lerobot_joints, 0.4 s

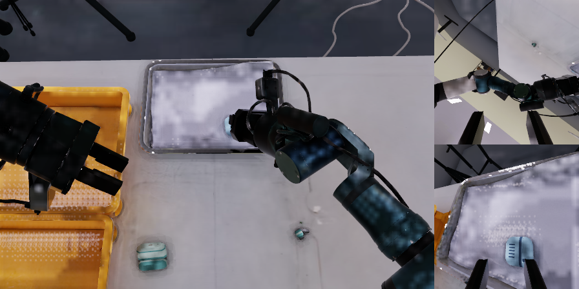R joints -52 -28 34 -69 -43 33 -61, 512 -69 89, 57 44 -69, 17 -89 -43, 39. L joints -63 79 -45 -96 -37 -74 138, 306 138 341, -30 -82 -48, 80 5 -59, 46. Camera 131 -6 860, 39 -1 -92, -1 -100 0
{"right_j1.pos": -51.6, "right_j2.pos": -28.3, "right_j3.pos": 34.2, "right_j4.pos": -69.4, "right_j5.pos": -42.7, "right_j6.pos": 32.8, "right_j7.pos": -60.8, "right_grip.pos": 81, "left_j1.pos": -62.9, "left_j2.pos": 78.5, "left_j3.pos": -45.1, "left_j4.pos": -95.6, "left_j5.pos": -36.6, "left_j6.pos": -74.2, "left_j7.pos": 138.1, "left_grip.pos": 96}

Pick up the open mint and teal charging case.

{"right_j1.pos": -51.9, "right_j2.pos": -27.7, "right_j3.pos": 35.3, "right_j4.pos": -69.4, "right_j5.pos": -40.7, "right_j6.pos": 31.4, "right_j7.pos": -59.3, "right_grip.pos": 83, "left_j1.pos": -63.1, "left_j2.pos": 78.6, "left_j3.pos": -45.3, "left_j4.pos": -95.6, "left_j5.pos": -36.6, "left_j6.pos": -74.1, "left_j7.pos": 138.2, "left_grip.pos": 99}
